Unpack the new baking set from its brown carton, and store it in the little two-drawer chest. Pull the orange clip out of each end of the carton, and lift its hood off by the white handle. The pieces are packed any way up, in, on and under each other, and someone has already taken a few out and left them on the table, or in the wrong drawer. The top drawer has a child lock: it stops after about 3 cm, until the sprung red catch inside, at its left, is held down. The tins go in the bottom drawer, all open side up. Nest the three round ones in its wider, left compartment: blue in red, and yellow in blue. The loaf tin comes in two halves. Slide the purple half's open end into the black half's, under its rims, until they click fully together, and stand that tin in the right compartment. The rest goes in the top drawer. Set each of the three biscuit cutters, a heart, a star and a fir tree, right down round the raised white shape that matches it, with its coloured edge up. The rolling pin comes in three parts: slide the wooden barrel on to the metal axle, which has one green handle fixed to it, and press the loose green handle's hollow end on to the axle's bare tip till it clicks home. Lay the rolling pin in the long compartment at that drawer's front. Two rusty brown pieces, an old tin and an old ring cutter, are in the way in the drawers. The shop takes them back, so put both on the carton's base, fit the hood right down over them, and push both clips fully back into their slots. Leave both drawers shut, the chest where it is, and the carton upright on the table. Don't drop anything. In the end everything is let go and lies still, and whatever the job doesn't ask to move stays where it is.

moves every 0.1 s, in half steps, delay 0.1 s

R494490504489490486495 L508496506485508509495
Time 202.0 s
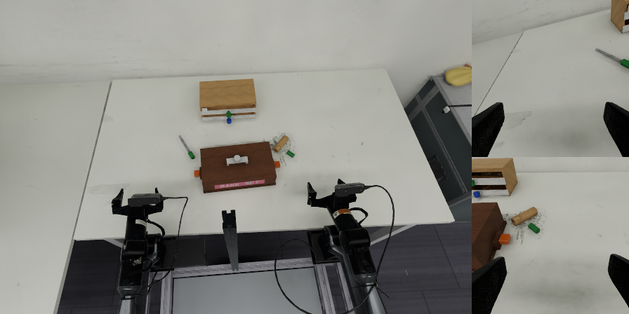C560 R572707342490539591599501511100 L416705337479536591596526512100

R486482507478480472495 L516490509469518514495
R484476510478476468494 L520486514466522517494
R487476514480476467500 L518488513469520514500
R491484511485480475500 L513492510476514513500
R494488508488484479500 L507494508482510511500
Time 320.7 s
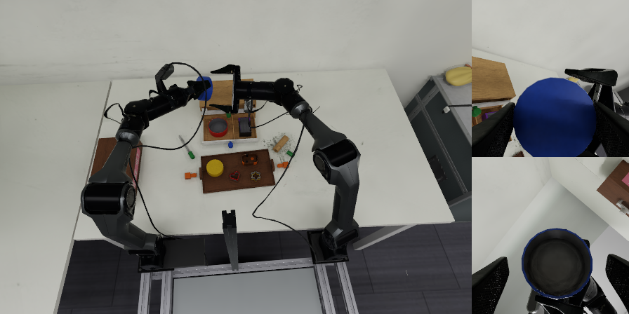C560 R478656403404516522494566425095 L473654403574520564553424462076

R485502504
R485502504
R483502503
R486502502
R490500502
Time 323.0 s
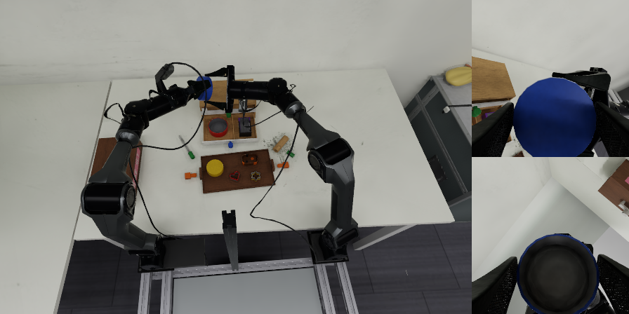C560 R474657404404516522494566425076 L473654403574520564553424462083

hold
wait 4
L484498486
L470494475
L452490456
L444486441
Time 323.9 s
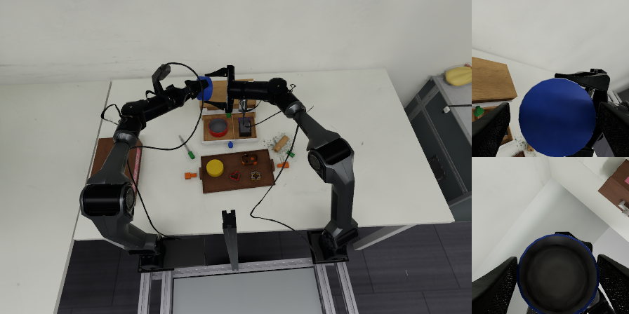C560 R474657404404516522494566425076 L469653402573519565553424462088

R499518506512498484490 L452518447488494512500
R501538512524498467490 L462554458479486521500
R502548514530498459490 L472578470472480527500
R502552514531500457490 L471584478471478529500
R502550514530500459490 L471578482472476527505
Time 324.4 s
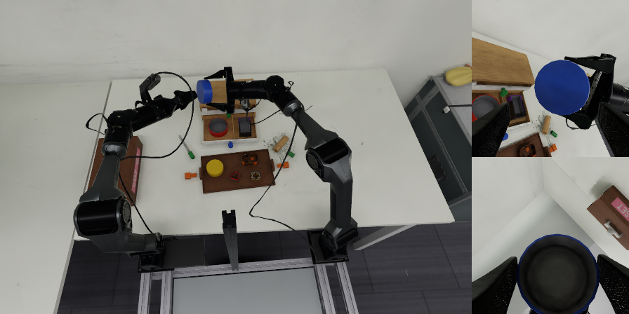C560 R474662406407529524507575434076 L460659394566533567563428473088

R504548515530500459490 L471576482474476528505
R505548518530500459490 L471574482475476526500
R505548518531500457490 L469574481475476526500
R504546520531500457490 L469572481477476527500
R504546520533500458490 L467570480477476527500
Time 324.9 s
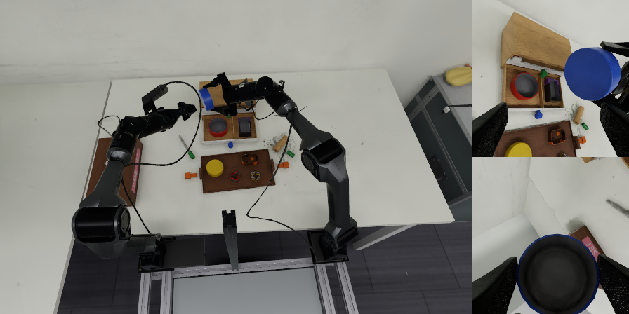C560 R475674408420551531534581452076 L455676391546558568579439498092

R506544520532500460490 L467570480477476527505
R506544520532500460490 L467568480478476528505
R506542520531500461490 L467568480478476528500
R506540520531500461490 L468570483478476528500
R506540520532500460490 L467572485477476527500
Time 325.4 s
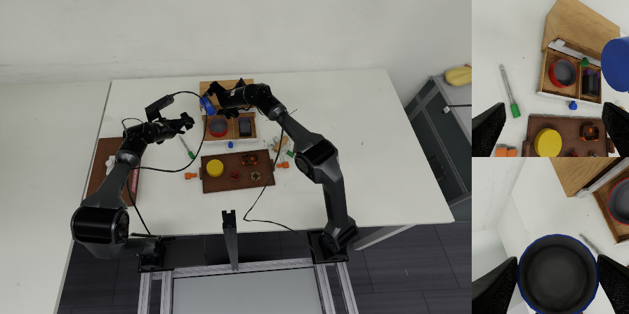C560 R475683410434564540555577467076 L450687388526574563587455517097

R505540522532500460490 L467576485477478527500
R505540522535498459490 L466578482474478528500
R505540522535498459490 L468580479474478528500
R505540522535498459490 L467580476473478529500
R506544520533500458490 L467578476473478529500
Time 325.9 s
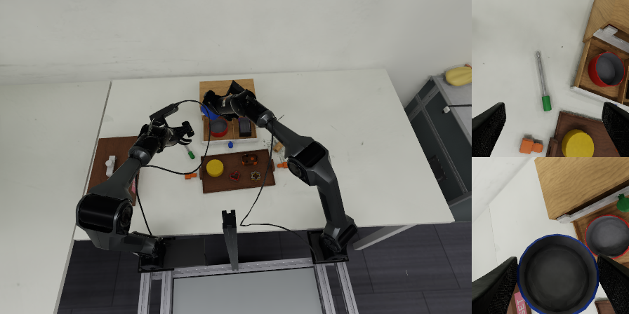C560 R476692414455570555578561486076 L443703385501586551589477538097

R507548519531500457490 L463580474472476531500
R509548519530498459490 L462584473472474533500
R507546519530498459490 L472558480480480524500
R507544519530498459490 L481530489490490513500
R508544517532498460490 L491508496497496505500
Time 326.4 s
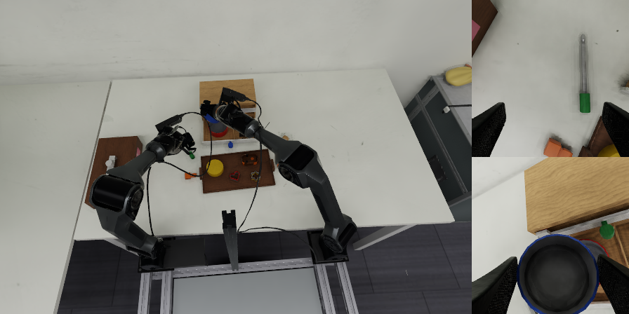C560 R477702417474568568592539497076 L438716381480592535585499552097

R508544517531498457490 L495502497
R508546517531498457490 L495502497
R508546517532498455490 L494502499
R511552514528500458490 L496502498
R514560513525502461490 L497502497
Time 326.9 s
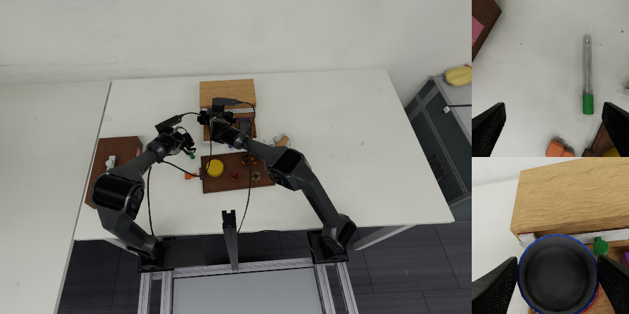C560 R476711420487557581599512507076 L438716381479591535585499553097

R516544509516504474490
R515522507509504484490
R514504504503502493490
R513496501
R513496501
